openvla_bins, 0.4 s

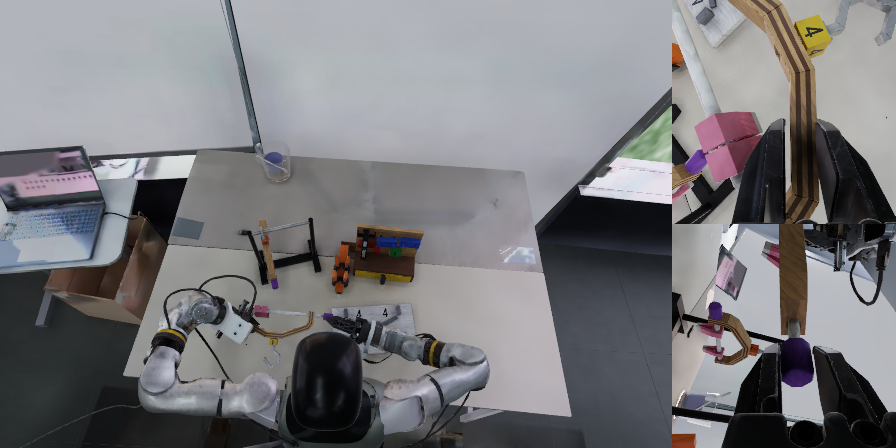R -15 235 995, -94 -32 9, -3 -18 -98, 17. L -204 256 989, 58 43 70, -48 87 -13, 14. Camera 1136, 0 -51 -86

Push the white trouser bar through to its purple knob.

124 128 128 128 128 128 0 128 128 128 128 128 128 0
